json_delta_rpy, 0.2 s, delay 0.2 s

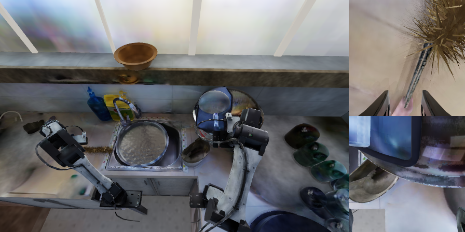R 196 -273 314, 47 2 -88, 0 -100 -2, 98. L 263 583 41, -3 8 -100, -90 -44 -1, 31. Camera -122 -49 887, 62 1 -79, 2 -100 0

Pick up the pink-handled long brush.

{"left": {"position": {"x": 0.5, "y": 0.4, "z": -4.7}, "rotation": {"roll": 0.2, "pitch": -0.2, "yaw": 0.2}, "grip": 0.31}}
